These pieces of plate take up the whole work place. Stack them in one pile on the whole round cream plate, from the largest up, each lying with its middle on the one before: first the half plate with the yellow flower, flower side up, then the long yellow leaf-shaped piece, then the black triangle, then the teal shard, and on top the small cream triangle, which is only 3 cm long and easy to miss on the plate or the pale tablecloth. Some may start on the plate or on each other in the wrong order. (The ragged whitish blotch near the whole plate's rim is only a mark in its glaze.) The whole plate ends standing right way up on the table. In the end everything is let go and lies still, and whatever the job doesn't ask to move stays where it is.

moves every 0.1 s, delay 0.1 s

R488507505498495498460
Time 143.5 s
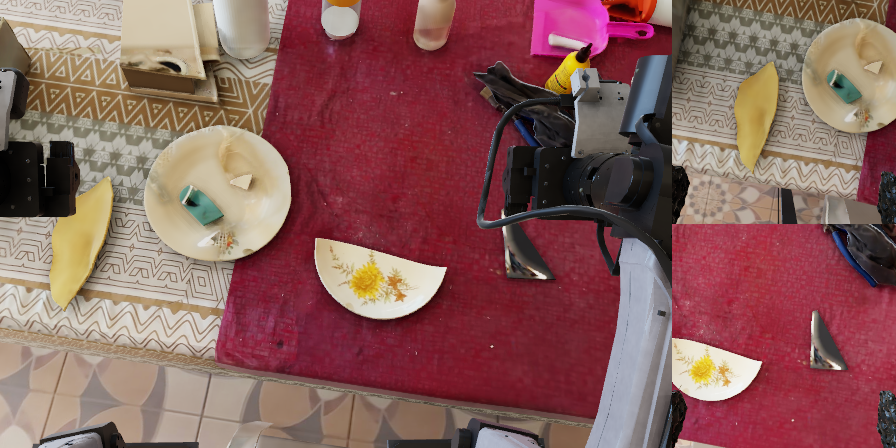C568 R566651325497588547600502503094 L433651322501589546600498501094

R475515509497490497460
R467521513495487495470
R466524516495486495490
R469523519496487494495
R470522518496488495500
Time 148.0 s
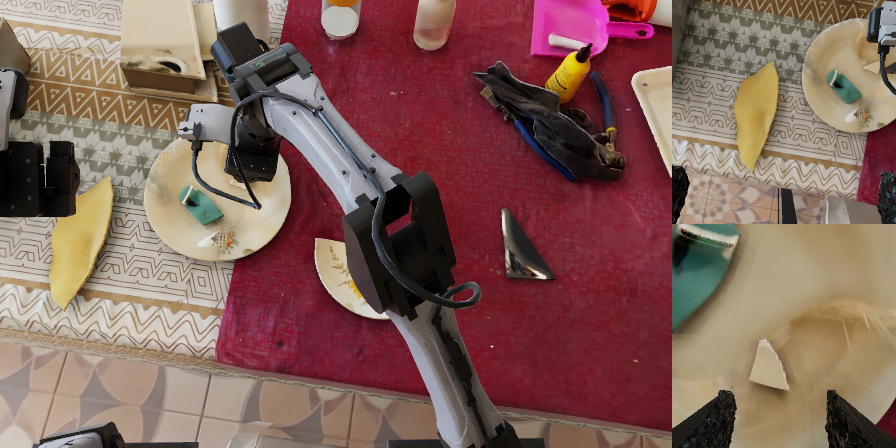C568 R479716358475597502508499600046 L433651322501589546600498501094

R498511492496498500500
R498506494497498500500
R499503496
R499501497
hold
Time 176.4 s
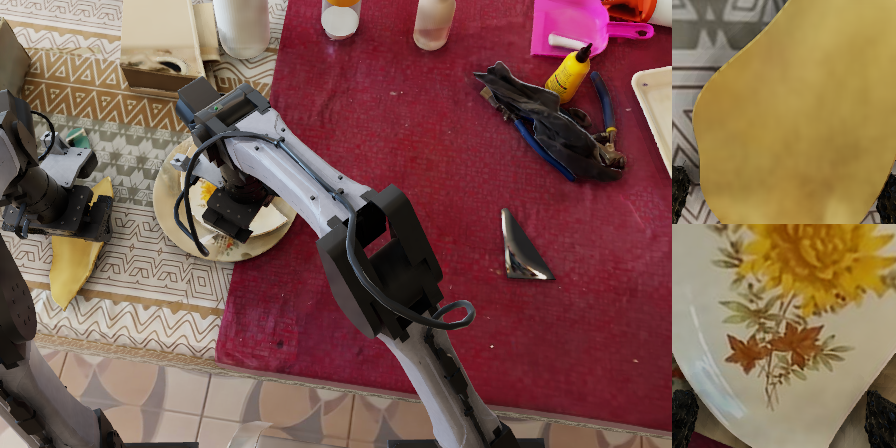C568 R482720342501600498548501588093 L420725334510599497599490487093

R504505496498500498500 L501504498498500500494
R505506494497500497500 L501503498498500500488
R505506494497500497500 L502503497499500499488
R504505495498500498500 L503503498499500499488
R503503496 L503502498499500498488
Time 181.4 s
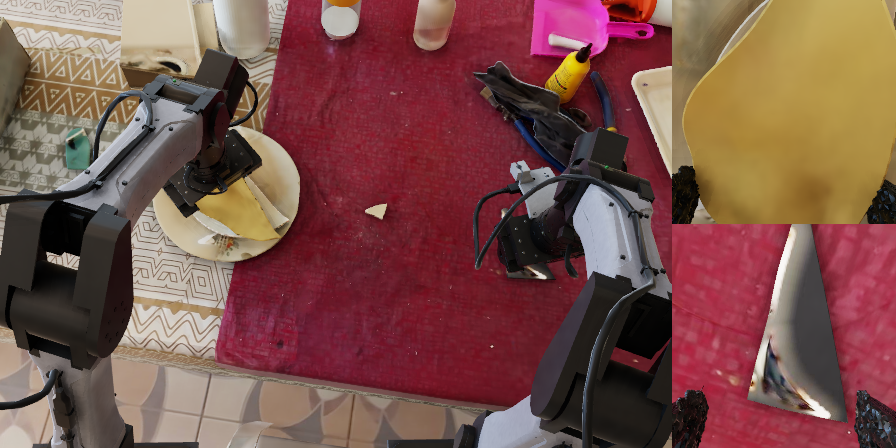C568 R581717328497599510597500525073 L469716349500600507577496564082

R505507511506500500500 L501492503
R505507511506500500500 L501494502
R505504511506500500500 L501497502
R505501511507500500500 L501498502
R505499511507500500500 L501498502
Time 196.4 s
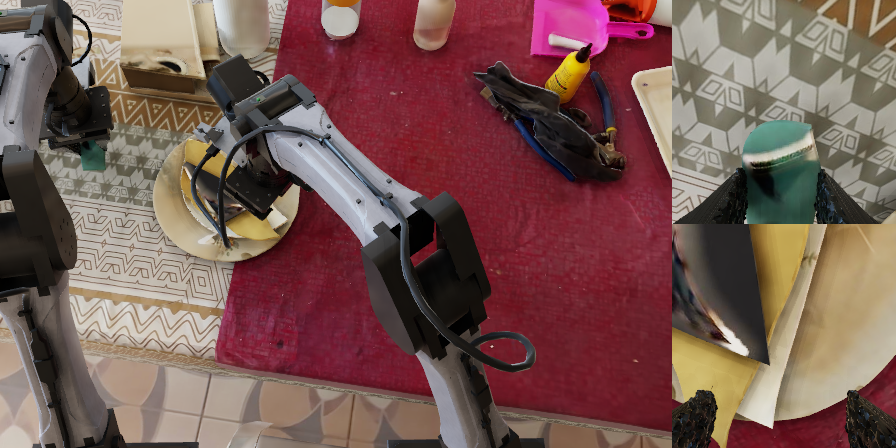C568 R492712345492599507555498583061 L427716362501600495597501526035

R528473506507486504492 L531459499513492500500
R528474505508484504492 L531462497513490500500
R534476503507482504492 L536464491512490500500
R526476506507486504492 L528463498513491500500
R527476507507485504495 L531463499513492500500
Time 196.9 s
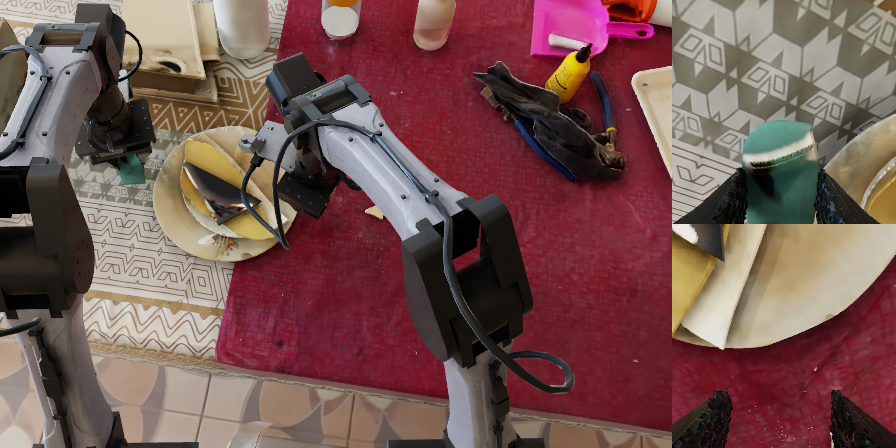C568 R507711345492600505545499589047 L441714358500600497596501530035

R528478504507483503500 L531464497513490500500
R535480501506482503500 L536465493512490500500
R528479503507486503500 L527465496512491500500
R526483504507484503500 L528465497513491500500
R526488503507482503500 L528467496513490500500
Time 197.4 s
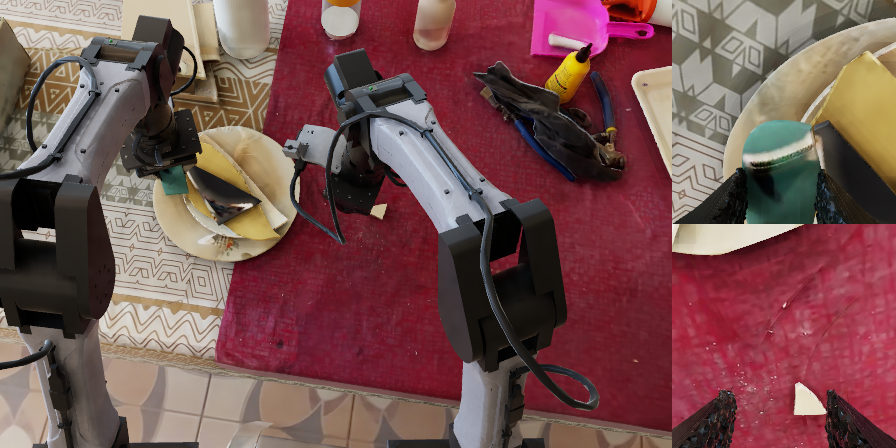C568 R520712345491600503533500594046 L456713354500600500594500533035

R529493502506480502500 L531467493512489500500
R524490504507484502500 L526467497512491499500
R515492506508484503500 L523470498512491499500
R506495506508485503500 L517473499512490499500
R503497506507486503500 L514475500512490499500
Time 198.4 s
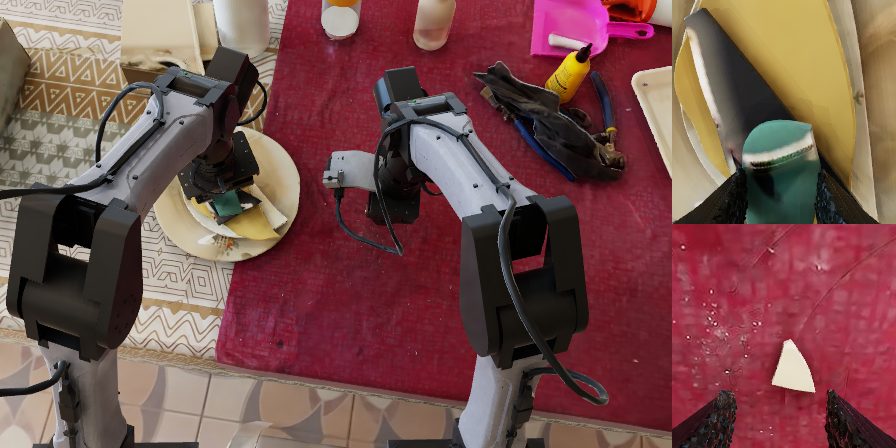C568 R530719345490599501509500600046 L472716348499600502591500542035

R499498505504497502500 L498476507511495499500
R499501503503497502500 L498477507511496499500
R499501504503497502500 L498478507510496499500
R499500504503497502500 L499475508510496499500
R499499504503497502500 L499473508510496499500
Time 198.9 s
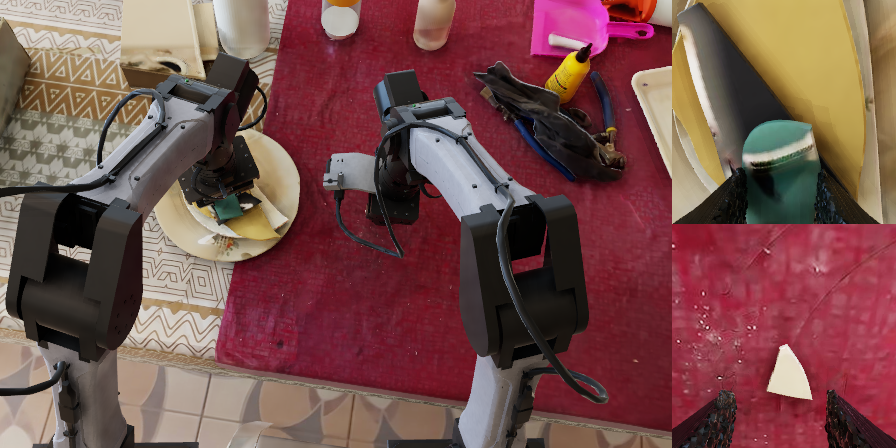C568 R530721345489599503508498600046 L472718348499600503590499543035

R499497504503497502500 L498473507510497499500
R499497503502497502500 L498473506509497499500
R499496503502497502500 L498473506509497499500
R499496503502497502500 L498473506509497499500
R500496502502498501500 L498474506509497499500
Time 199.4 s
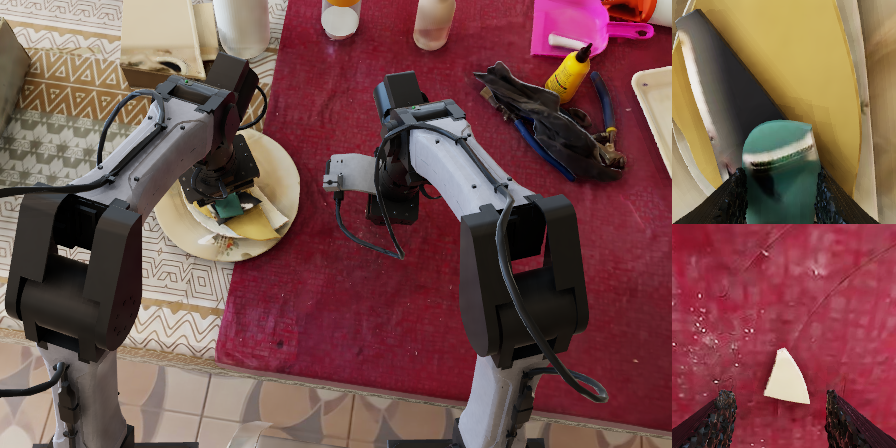C568 R530721345488599504507497600046 L472717348499600505590499544035

R500497502 L499477506508498499500
R500497501 L499484504505499499500
R500497501 L500493502
R500497500
R500497500
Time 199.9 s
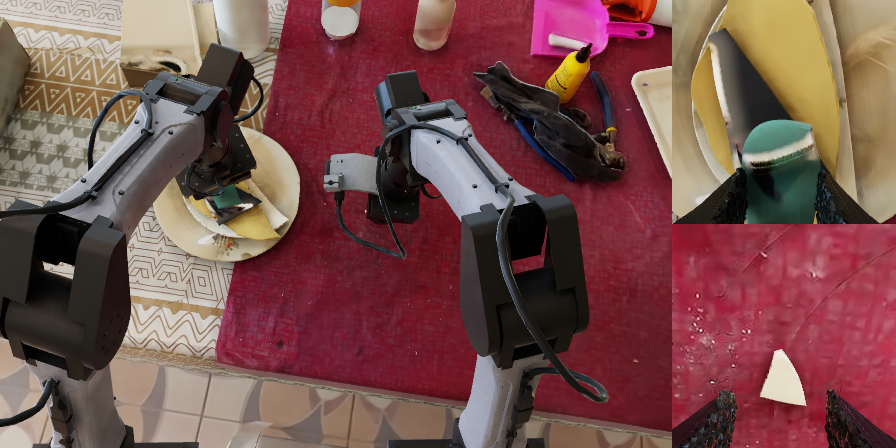C568 R530721346488599504506497600046 L471711350500599511589495545035

R500497500
R500496501
R500496501
R500501502499500500500 L498507501498499500500
R499506502 L495513503497498500500
R499509502497500499500 L496515503496498500500
R499513502496500499500 L497518502495498500500
R499515502496500499500 L497519502495498500500
R499517502495500499500 L498517503496499500500
R499514503496500499500 L499513503497499500500
R499512504497500499500 L499511503
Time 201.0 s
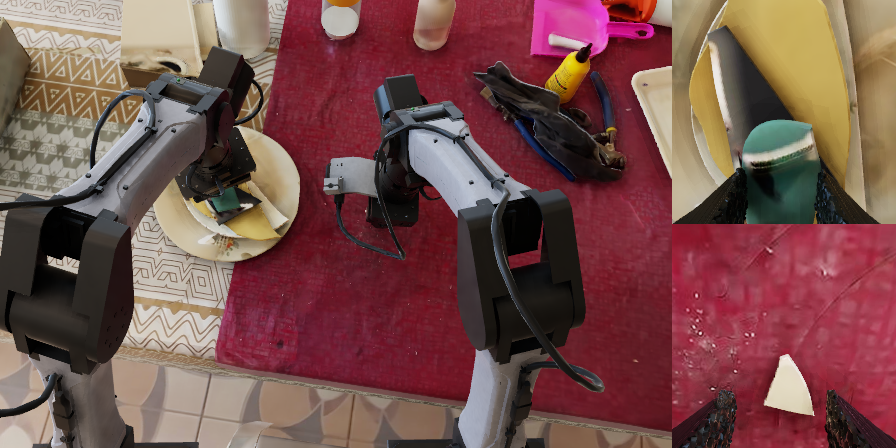C568 R530724345488599501506499600046 L471714349499600509589497546035

R498509504 L499510503
R498508504 L499510503
R498507504498500500495 L499510503498499500532
R498507504498500500495 L499508503498499500532
R498507504498500500494 L500504503499499499519
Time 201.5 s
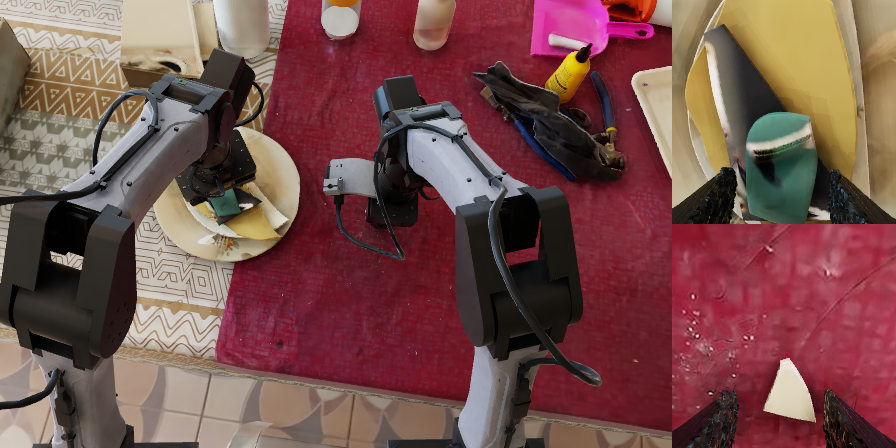C568 R530725345489599501506500600041 L470717349498600507589499546066

R499507502498500499494 L500500503
R500505499498500499494
R500505497498500499494
R501505496498500499494 L502501499
R501505496498500499494 L502501499
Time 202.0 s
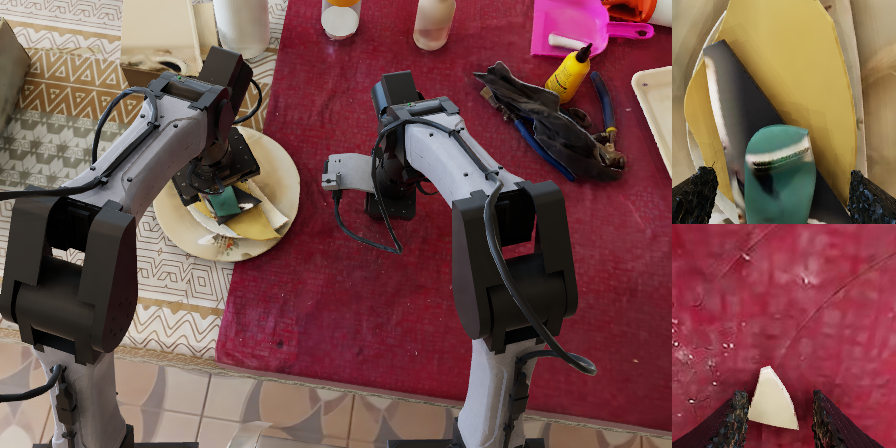C568 R530725347488599501506500600031 L470716351499600508588498547066

R501505496498500499494 L502501499
R501505496498500499494
R501505495498500499494
R501505496498500499494
R501505496498500499494
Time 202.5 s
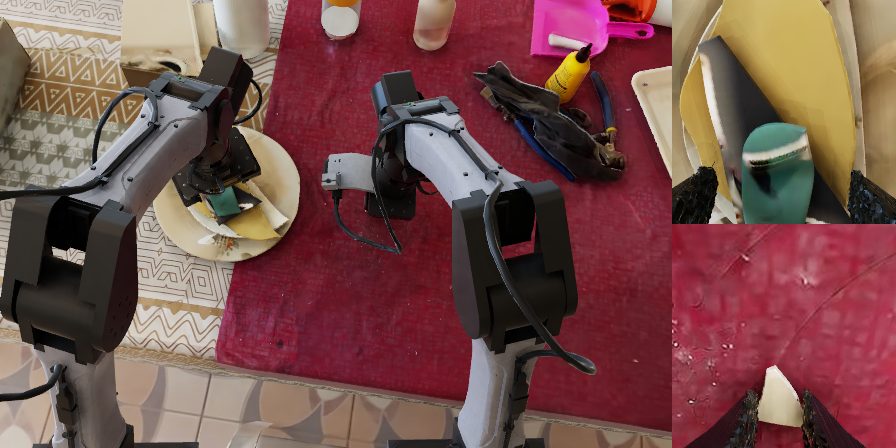C568 R530725347488599501506500600023 L470717350499600507588497547066

R502505496498500499495
R502505496498500499495
R501494496501500500507 L500489500503500500500
R501484496504500501500 L500479500506500499500
R501470496504501501500 L495466499506501499528
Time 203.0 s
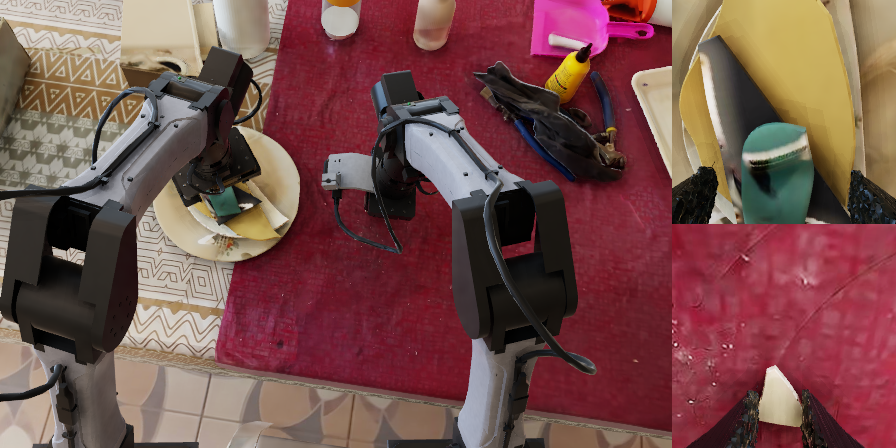C568 R530725347488599501506500600023 L470717350499600507588497547066

R500457496505501501500 L490454497507502499528
R491446498506502501500 L476454492506503500514
R482437502508503501500 L463459486505504501500
R475433507509504501500 L455469480502506503500
R480445504508503500500 L466482478499506503500
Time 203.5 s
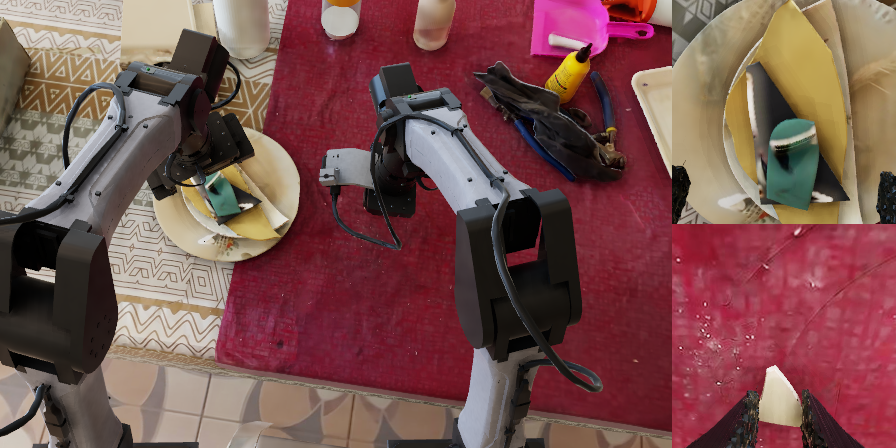C568 R527718346488599501506500600023 L464706351501599515587492548093

R476457500506504500500 L468491476498507503500
R472465499505505499500 L466494475498508503500
R462466502506505499500 L457493473499508503500
R469471504507505500500 L467489480501507502500
R471480503505506499500 L469488481502508502500
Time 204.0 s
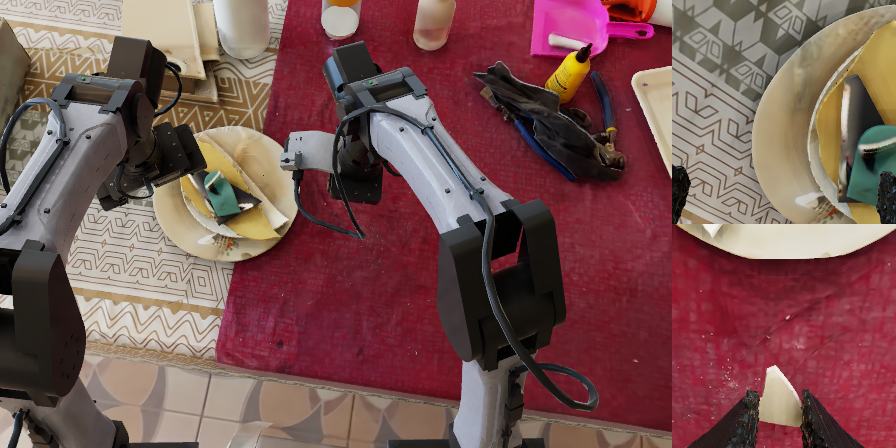C568 R512707347487599506506494600023 L447704345498599513588496547093

R471487502503507498500 L469490481501509502500
R464486506504507498500 L461492477501508502500
R470484505504505499500 L468491482501507502500
R469483504504505500500 L470491481501508502500
R469483504504506500500 L470491481501509502500
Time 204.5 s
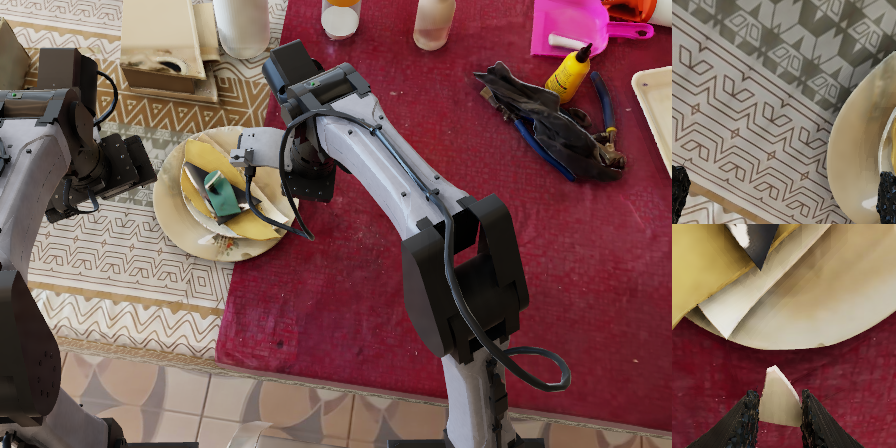C568 R500708347489599506509495599023 L435703340497599512590497544093

R463483506505507499500 L463492477501509503500
R470484503504505499500 L471492481501508502500
R469484502504505499500 L472492481502509502500
R470484503504506499500 L471492481501509502500
R466484505504506500500 L466493478501508502500
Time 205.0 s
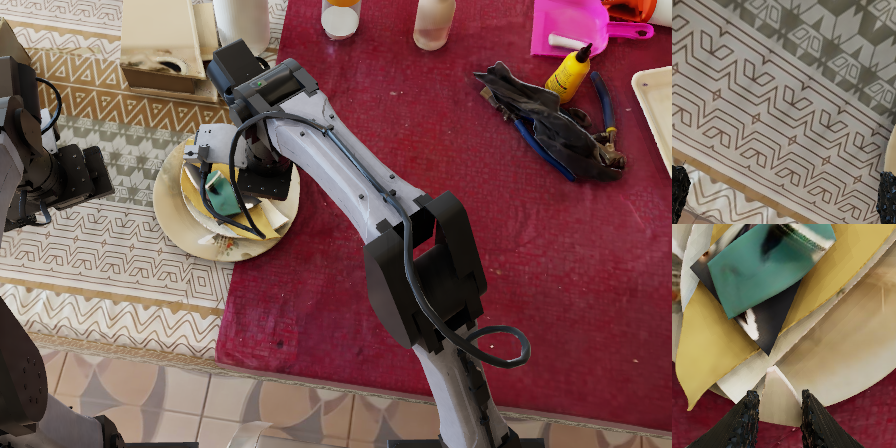C568 R485707348490599508512493599023 L420702335496599512591499541093

R472485502504505500500 L473492482501508502500
R476489499503505499500 L489493486501508502500
R482491500503505499500 L501493490501508501500
R483491503504505499500 L504493492502506501500
R485491502504505499500 L504494492502505500500
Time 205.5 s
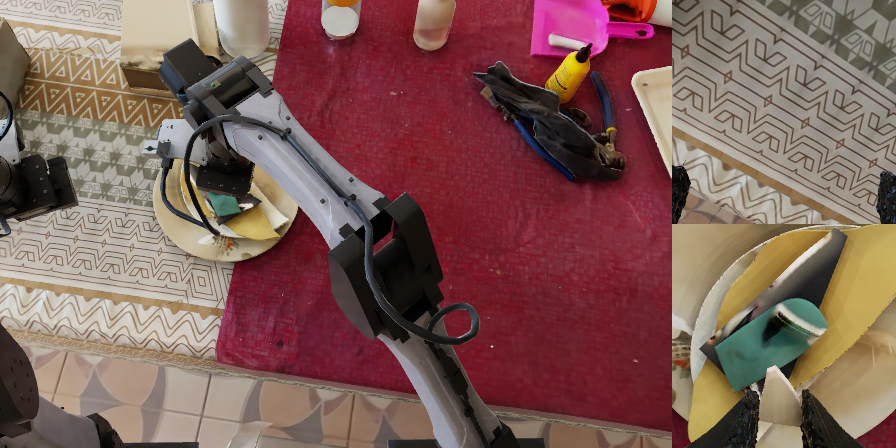C568 R474708348490599509515492599023 L413702332495599513593500538093

R487490502504504500500 L505494492501504500500
R492490502504504500500 L504494492501504500500
R497492502504503500500 L503494494501503500500
R499493503504503500500 L502497495
R499495503504502501500 L501500497
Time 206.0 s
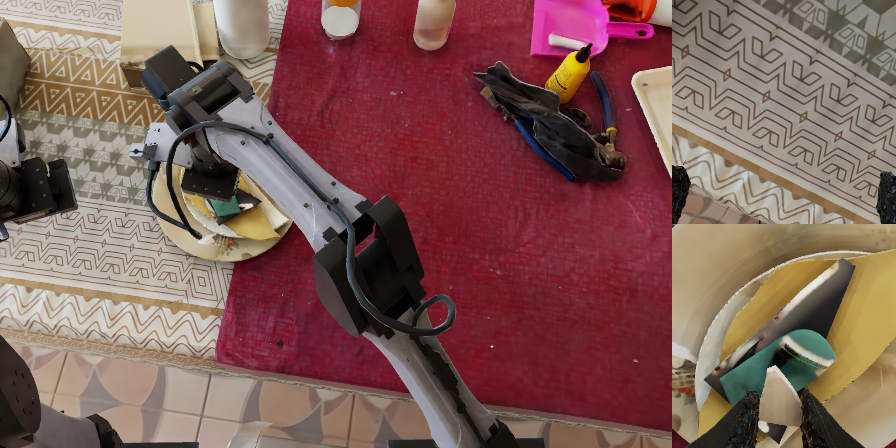C568 R471710348491599509516492598023 L413700331495599515594500535093

R499498503504502501500 L501502498
R498496504505502501500 L500502498
R495488508507502503500 L500501499
R494483509507502503500
R494483508507502503500
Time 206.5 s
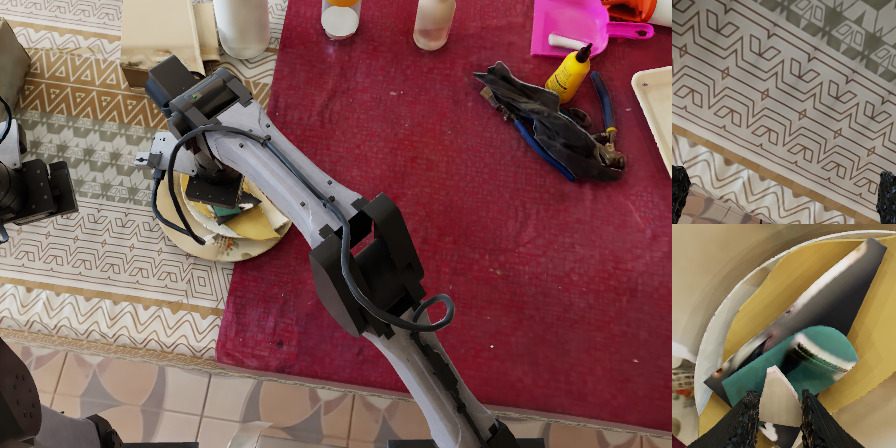C568 R472714347494600507517494598023 L414700331495599515594500534093

R495483508507502503500
R494482508507502503500
R495483506506501503500
R496484504505500503500
R497484503504500503500
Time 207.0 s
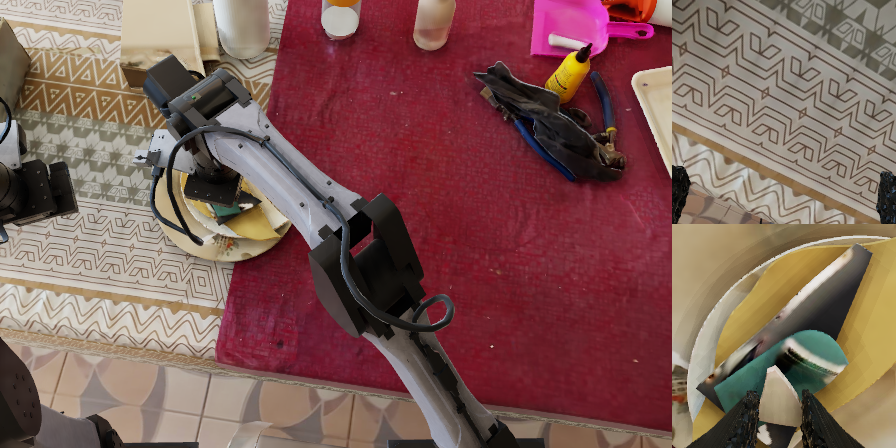C568 R471714348494599509518492598023 L414700330495599514594500534093

R498485502503500502500
R499487501
R500492500
R500496500
R500497500
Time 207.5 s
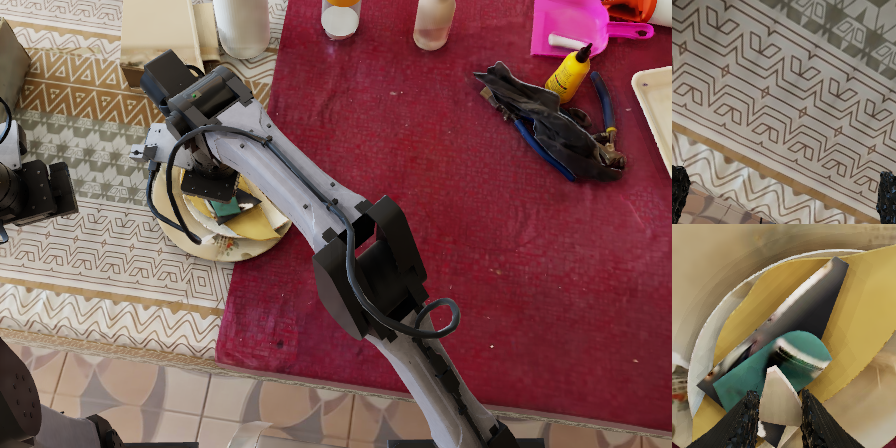C568 R471711349492599512518489598023 L414700330495599514594500534093

R499497500
R499497501
R499498500
hold
R501501499
R501501499
R501501499
R502502498
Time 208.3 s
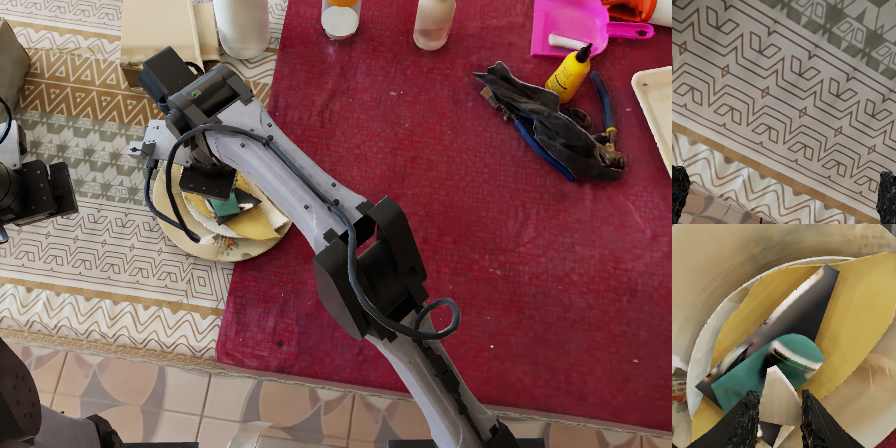C568 R470710349491599513518488598023 L414700330495599514594500534093

R502502498
R502502498
R503506496498502499500
R504509495497503499500
R505511494496505498500
R505512494496505498500
R504513495496504498500
R504515496496503498500
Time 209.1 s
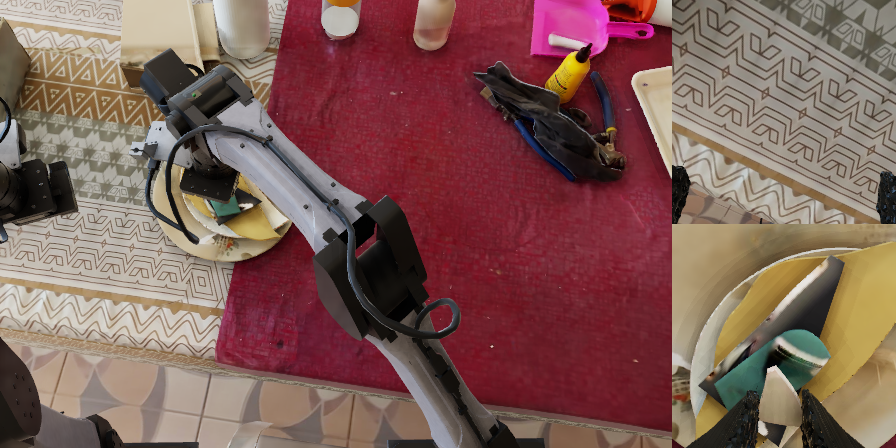C568 R471710349492599512522490597023 L414700331495599515594500534093

R504516496496502498500
R504518496496502497500
R504517496496501497500
R504517496497501497500
R504517496496501497500
R504517496496501497500
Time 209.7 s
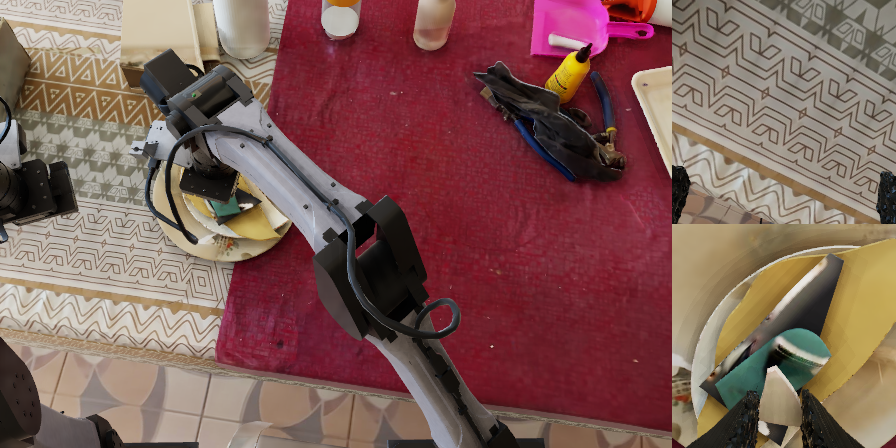C568 R471711348492599512522490597023 L414700331495599514594500534093

R503516497497501498500
R503515497497501498500
R502514498497501498500
R500509500
R499508501
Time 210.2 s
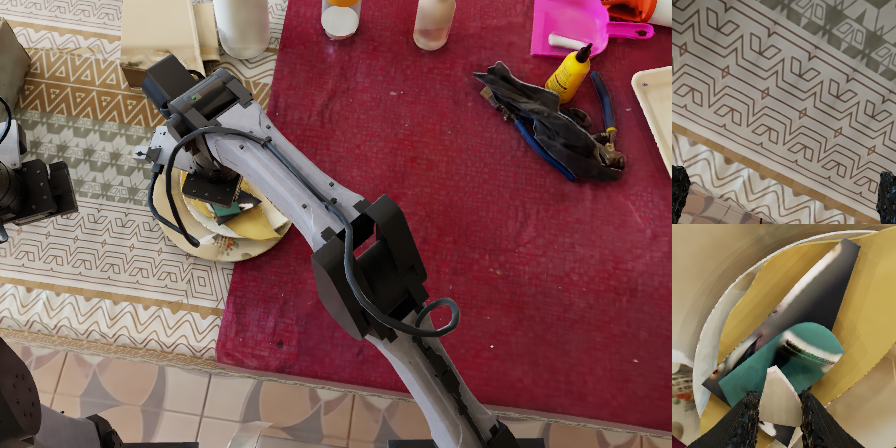C568 R472713347494599510523492597023 L414700331495599514594500534093

R499507501
R499506501
R499502502
R499499502
R498497502
